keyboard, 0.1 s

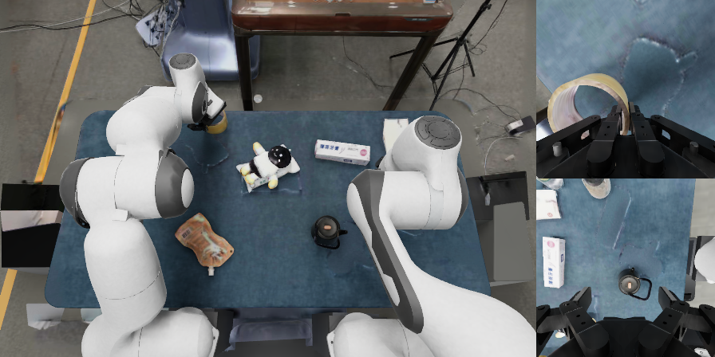R 262 790 270, 1 100 1, -2 1 -100, 85. L -227 1030 620, 1 100 0, -56 1 -83, 7. Camera 1112, -1 93 38, 100 1 0

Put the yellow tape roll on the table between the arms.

L> d6 r8 s13 x7
